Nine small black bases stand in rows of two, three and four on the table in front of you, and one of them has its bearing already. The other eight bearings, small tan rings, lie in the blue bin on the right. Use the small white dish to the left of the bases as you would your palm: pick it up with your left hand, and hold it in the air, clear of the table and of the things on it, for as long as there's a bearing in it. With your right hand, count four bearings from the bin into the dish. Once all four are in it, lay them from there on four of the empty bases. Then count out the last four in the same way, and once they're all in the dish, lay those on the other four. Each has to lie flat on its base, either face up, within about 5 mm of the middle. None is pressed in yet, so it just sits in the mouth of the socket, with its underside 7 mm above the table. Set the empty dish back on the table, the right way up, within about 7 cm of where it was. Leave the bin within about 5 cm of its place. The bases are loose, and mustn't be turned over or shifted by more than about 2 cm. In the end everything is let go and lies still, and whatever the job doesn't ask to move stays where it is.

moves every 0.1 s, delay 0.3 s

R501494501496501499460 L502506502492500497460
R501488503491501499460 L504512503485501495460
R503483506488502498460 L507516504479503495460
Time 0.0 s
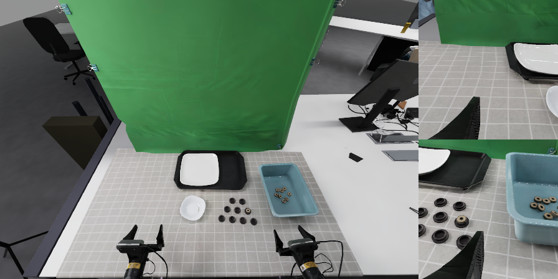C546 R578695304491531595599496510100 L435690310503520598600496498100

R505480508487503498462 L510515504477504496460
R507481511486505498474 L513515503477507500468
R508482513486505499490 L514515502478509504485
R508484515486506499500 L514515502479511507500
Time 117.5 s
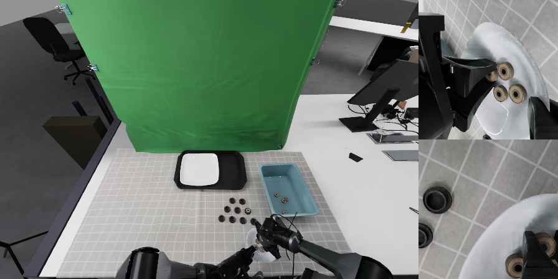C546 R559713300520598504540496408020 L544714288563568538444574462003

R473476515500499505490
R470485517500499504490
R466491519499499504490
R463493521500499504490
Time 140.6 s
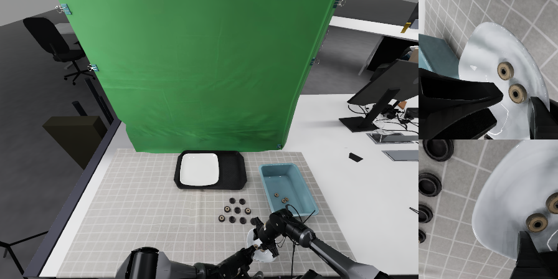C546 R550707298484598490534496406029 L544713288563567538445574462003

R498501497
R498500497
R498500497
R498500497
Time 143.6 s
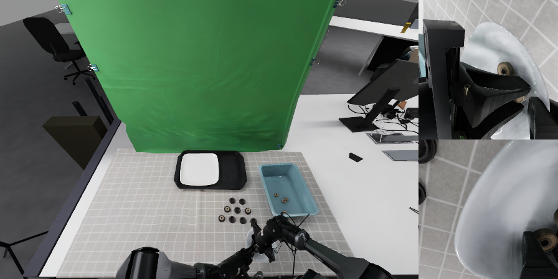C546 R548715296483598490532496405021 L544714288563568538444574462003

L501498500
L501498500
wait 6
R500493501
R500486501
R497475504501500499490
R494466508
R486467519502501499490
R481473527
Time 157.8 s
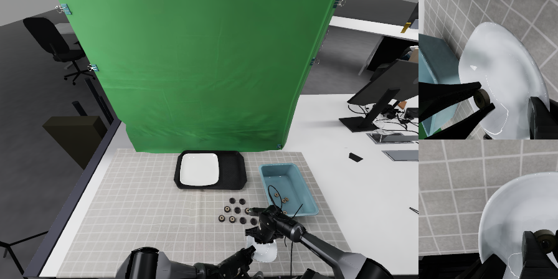C546 R549705303503600494599497490021 L544714288563568538444574462003

R487491532
R487498531
R486504533
R484508539501500500490
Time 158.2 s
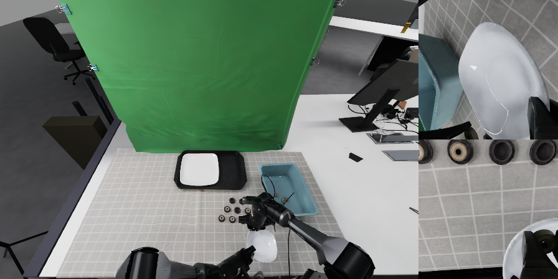C546 R544704314503600496599497489021 L544714288563568538444574462003

R487503531
R486504533504500501490
R485506537504500501490
R482509543505500502490
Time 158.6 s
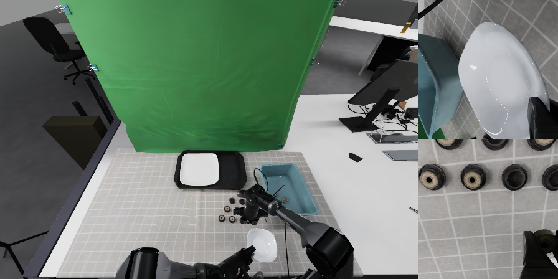C546 R540708323505600493599494489021 L544714288563568538444574462003

R487504533504500502490
R486503534504500502490
R484502538504499502490
R483504542505499502490
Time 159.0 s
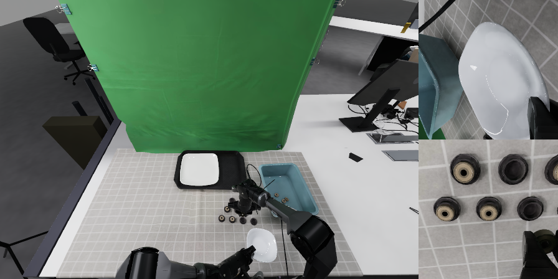C546 R535714332505600495599494489021 L544714288563568538444574462003

R487501533504500501490
R490499528504500501490
R490496526504500502490
R491495525504500502490
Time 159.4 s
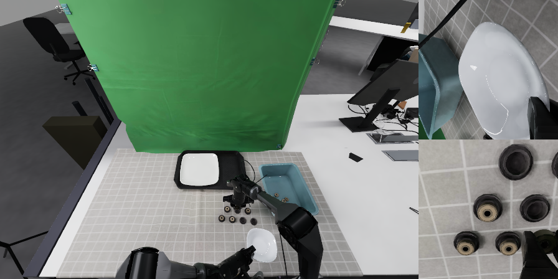C546 R531718342505600497599495490021 L544714288563568538444574462003

R493494522503500502490
R494494519503500502490
R496493515
R498491510
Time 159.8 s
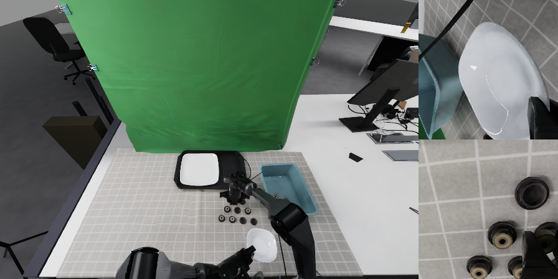C546 R527720349504600499599496490021 L544714288563568538444574462003

R499490508
R499489506
R499489506
R499489506
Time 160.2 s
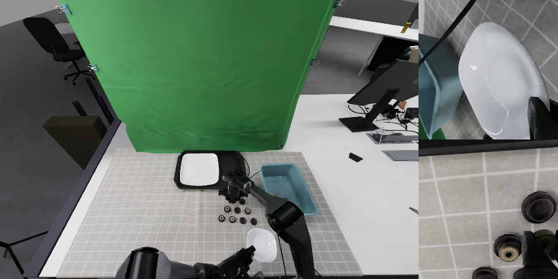C546 R527721351504600500599496490021 L544714288563568538444574462003

R499489506
R500494506
R501499505501500500490
R501503504
R501506504499500499490
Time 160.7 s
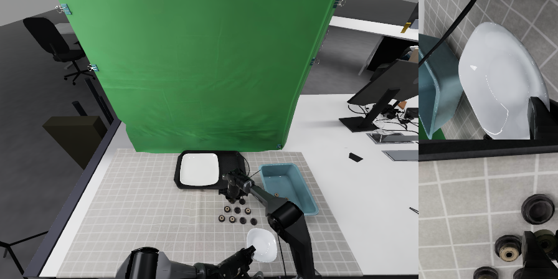C546 R527720352503600501599497490021 L544714288563568538444574462003

R502507504
R501505503
R501502501
hold
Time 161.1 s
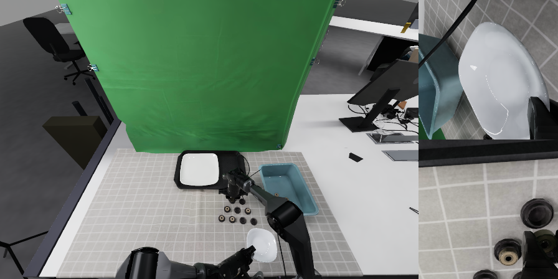C546 R527721353504600500599496490021 L544714288563567538444574462003

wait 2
R501505503
R502511505
R503514506
R503514506
R502510505
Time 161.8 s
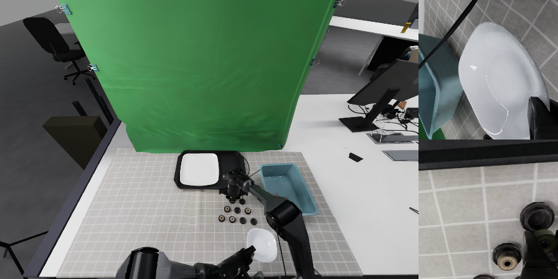C546 R528723353504600499599496490021 L544714288563567538444574462003

R501508503
R501506501
R500504500
R500503500
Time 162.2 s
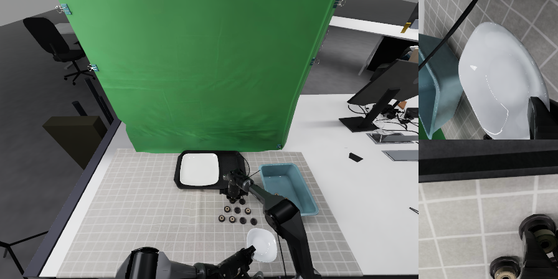C546 R528726355504600499599496490021 L544714288563567538444574462003

R501503500
R501503500501500500519
R501503499501500500519
R501503499500500500514
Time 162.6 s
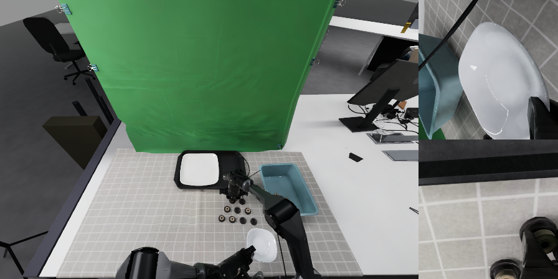C546 R528726355504600499599496490021 L544714288563567538444574462003

hold
hold
hold
hold
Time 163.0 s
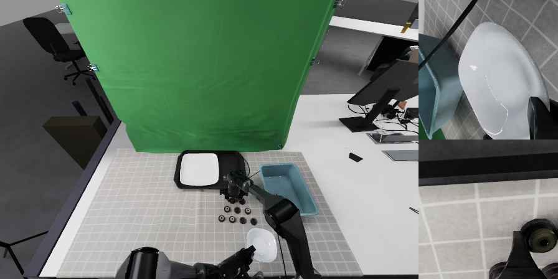C546 R528727355504600500599496490039 L544714288563567538444574462003

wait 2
R500496500
R499493500
R499487500
R499481501
R503473501502505501489
R507468502503511502489
R520468503504515503494
R531471503503516502500
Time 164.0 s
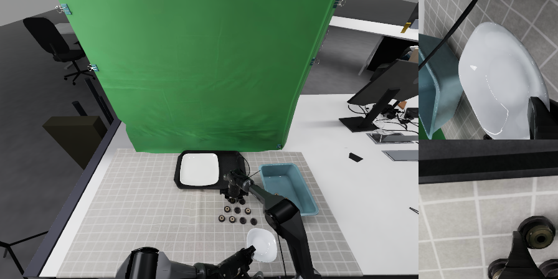C546 R529724355504600499599495490035 L544714288563567538444574462003

R527480501501512501500
R528483500501510501500
R531482499501510501500
R535480499501511501500
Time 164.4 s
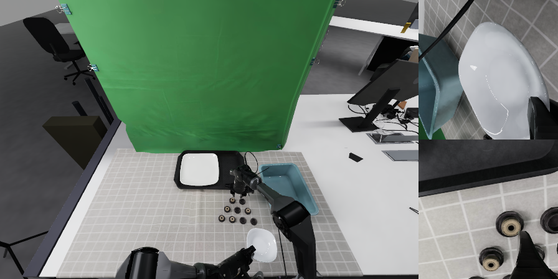C546 R537715357502600504597499475029 L544714288563567538444574462003

R537479501502511502500
R538479500503511502500
R539479500503511502500
R527484500502507501500
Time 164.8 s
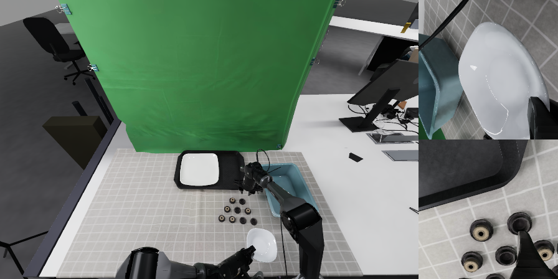C546 R548710358502600506593500465029 L544714288563567538444574462003

R527485500502507501500
R530485500502507501500
R538483500503509501500
R528486499502507501500
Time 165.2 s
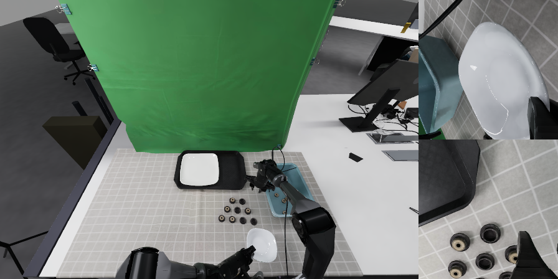C546 R559705359502600509589502455029 L544714288563567538444574462003

R528492499501507501500
R532498499500507501500
R539500500499509500500
R528499499499506500500
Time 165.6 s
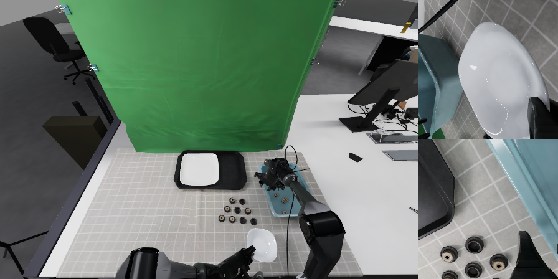C546 R571701360503599512585504447029 L544714288563567538444574462003

R522510499496506501500
R519523500493506501500
R521530500491507501500
R515524500492506501500
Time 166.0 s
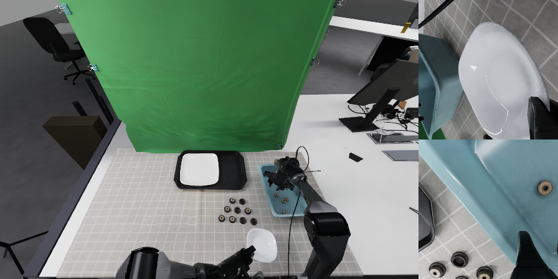C546 R582702360504599510580503440029 L544714288563567538444574462003

R508521501495506501500
R503518503498507501500
R501519503499507501500
R501518502499507501500
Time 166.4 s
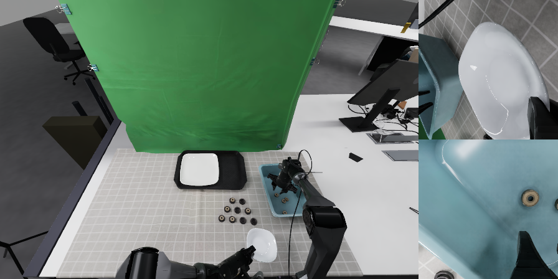C546 R588711359504600501576497435029 L544714288563567538444574462003

R500517501498506501500
R500513501498505501500
R499508500499504501500
R499504500
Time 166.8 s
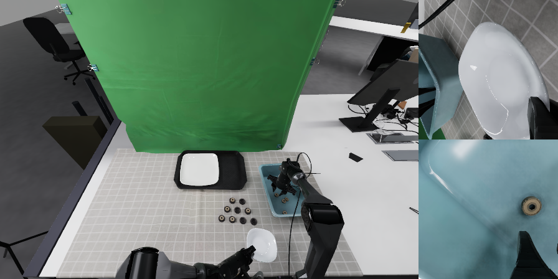C546 R589717360504600499572496431029 L544714288563567538444574462003

R499505501
R500507501
R501509501
R501511501
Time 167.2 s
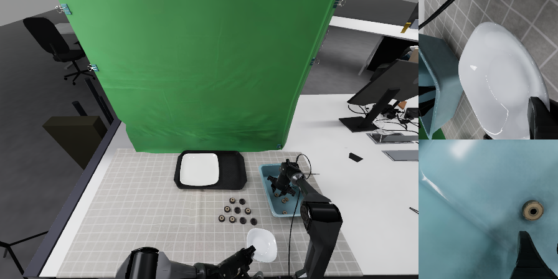C546 R589718360504600498571496429029 L544714288563567538444574462003

R501510501
R500507500
R499505500
R498503500
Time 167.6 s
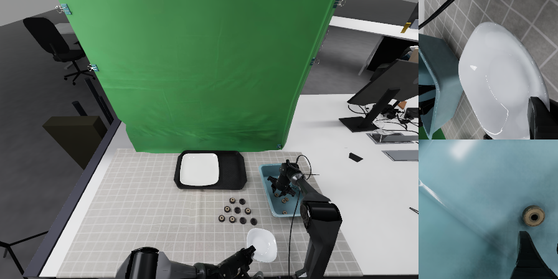C546 R590721361504600498570496429029 L544714288563567538444574462003

R498503500
R498502500
R498502500
R498502500
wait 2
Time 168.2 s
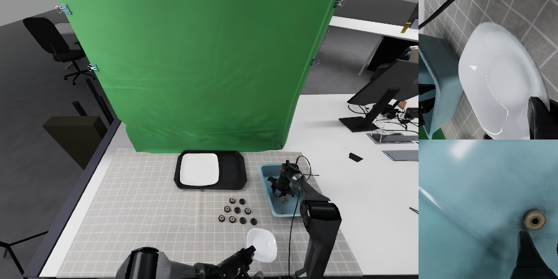C546 R590722361504600498570496429029 L544714288563567538444574462003

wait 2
R503504503
R505508505
R506509506
R504507506
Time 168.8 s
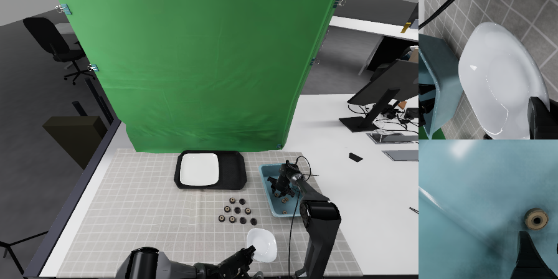C546 R590722361504600498570496428029 L544714288563567538444574462003

R503506506
R501505505
R501503504
R501504503
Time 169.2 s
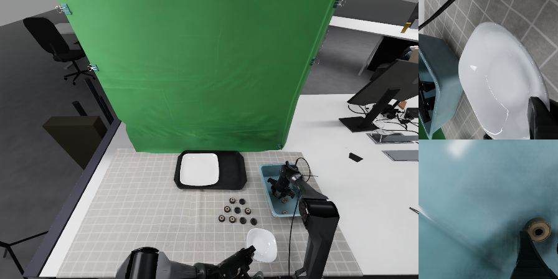C546 R591726361503600496569495428029 L544714288563567538444574462003

R501505501
R501505500
R501503500
R501502499
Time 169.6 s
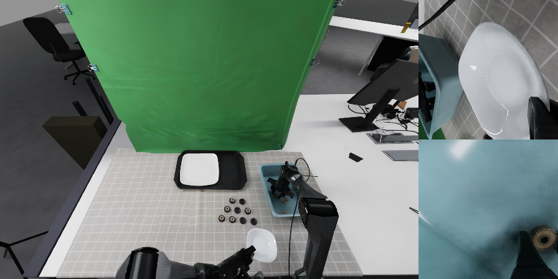C546 R591727362504600498569496428029 L544714288563567538444574462003

hold
R501501499499499500480
R501501499499499500480
R501501499499499500489
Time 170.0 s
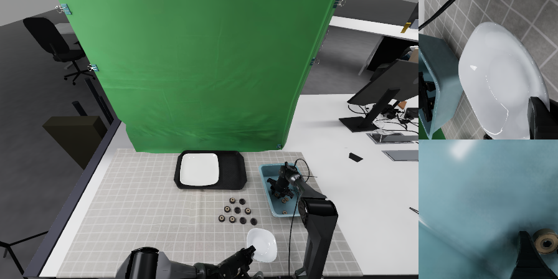C546 R591728362504600498569496428029 L544714288563567538444574462003

R501501499500500500489
R501501500500500500489
hold
hold
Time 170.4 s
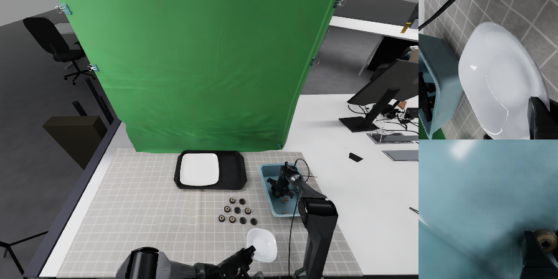C546 R591728362503600498570496428021 L544714288563567538444574462003

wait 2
R500493499
R500486499
R498474498500495500490
R497461496500490500490
R491449492503486500490
R487442486505484500490
R479444475506484500490
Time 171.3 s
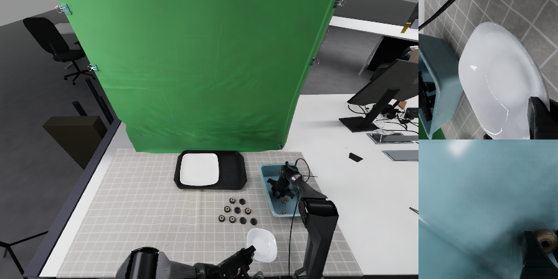C546 R591725361503600495572495431021 L544714288563567538444574462003

R472450464506483499490
R469464460504485499490
R470475460502486500490
R473482463501488500490
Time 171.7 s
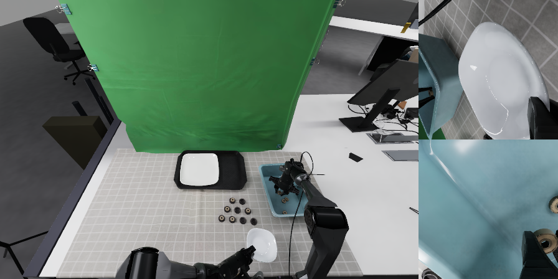C546 R587708354503600501582498443021 L544714288563567538444574462003

R474487463500488500490
R473490463500488500490
R473492462500489500490
R473495462499489499490
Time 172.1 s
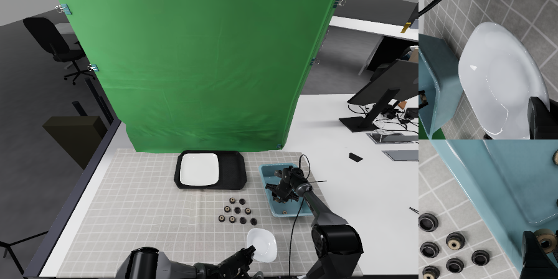C546 R578703341503600503589499455021 L544714288563567538444574462003

R473496462499489499490
R475497463499489499490
R476498462500490499490
R476500462500490499490
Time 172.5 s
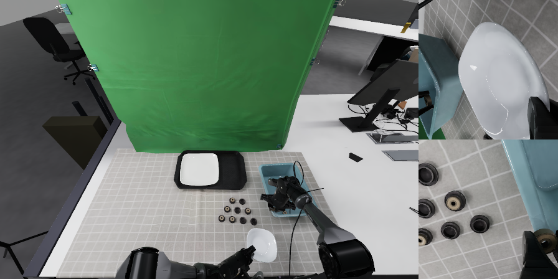C546 R569702329502600501594498467021 L544714288563567538444574462003

R477500463501490499490
R477502465502490500490
R477503465502490500490
R478504468502490500490
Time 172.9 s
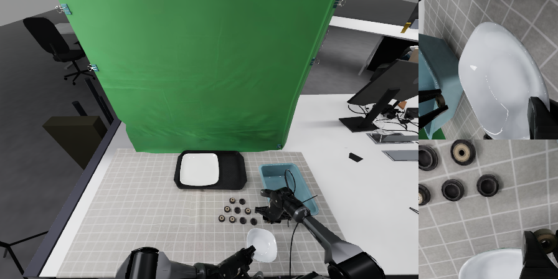C546 R561703316503600498597497478021 L544714288563567538444574462003

R484501479503493501490
R487501484503494501490
R488502486503494501490
R488503485503493501490
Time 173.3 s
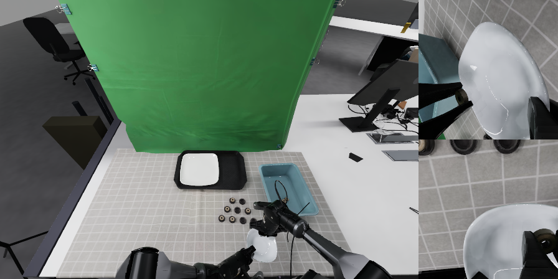C546 R554705304504600497599496489021 L544714288563567538444574462003

R490502487503494501490
R491501490503495501490
R494499495503497501490
R496498498503498501490
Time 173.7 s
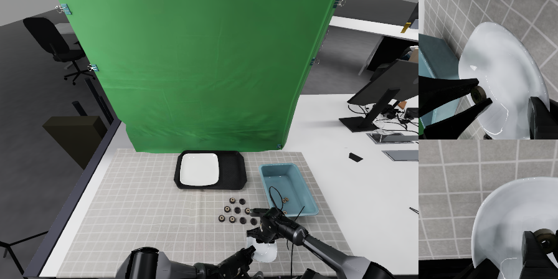C546 R551707299504600498600496495021 L544714288563567538444574462003

R498497500503499501490
R499499502503499501490
R499502503
R500504504
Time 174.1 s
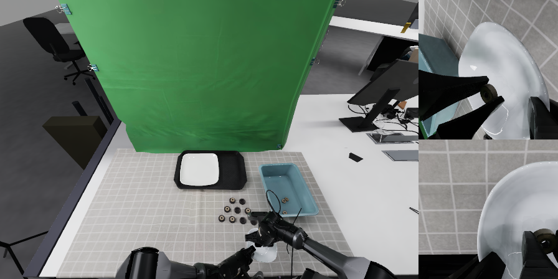C546 R550708298504600499600496497021 L544714288563567538444574462003

R500505505
R500505505
R501503504
R501501503
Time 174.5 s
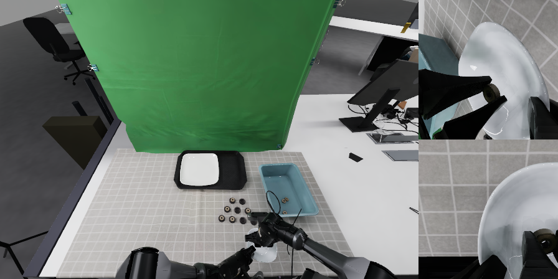C546 R550709298503600500600497497021 L544714288563567538444574462003

R501500502
hold
hold
hold
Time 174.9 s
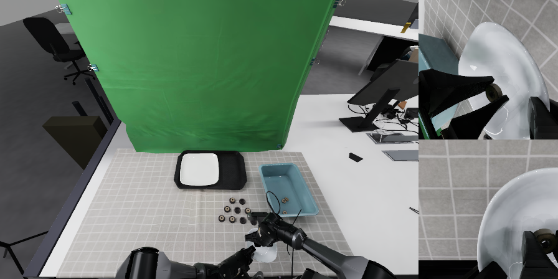C546 R550710298503600500600497497021 L544714288563567538444574462003

hold
hold
hold
hold
hold
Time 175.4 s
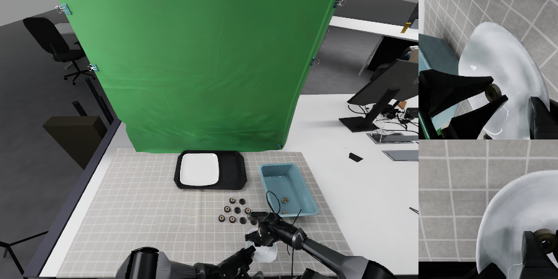C546 R550710299503600501600497498021 L544714288563567538444574462003

R499504505
R499508509
R500512508
R500514505
R500512502
R500509501
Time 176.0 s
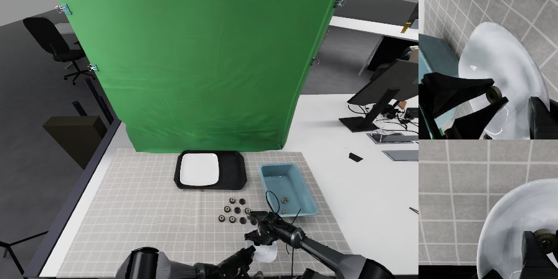C546 R550712301503600502600497498021 L544714288563567538444574462003

R501505500499500499514
R501503500499500499508
hold
hold
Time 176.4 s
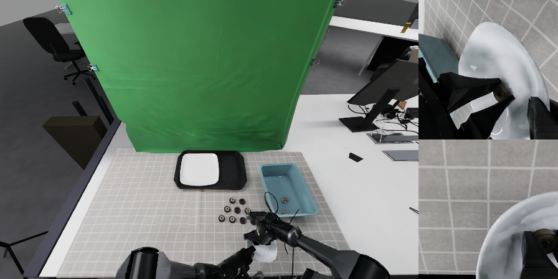C546 R550715301503600502600497499024 L544714288563568538444574462003

hold
hold
hold
hold
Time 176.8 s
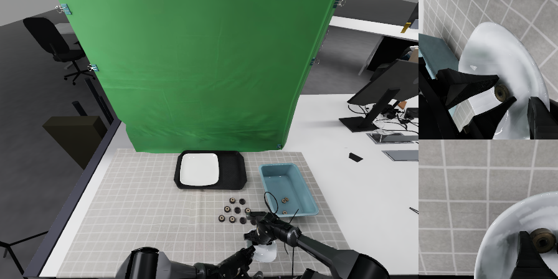C546 R550715301503600501600497499029 L544714288563568538444574461003

hold
R500493500
R500486500
R503473504500508501500
R506462509501515501500
R514461517502519502500
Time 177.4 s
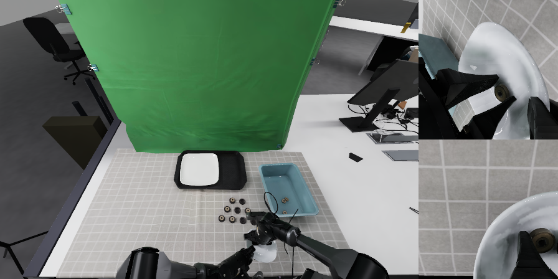C546 R550715301504600500600496499029 L544714288563568538444573461003

R520466522503520502500
R521473522503517502500
R523480525503515502500
R525485528502514502500
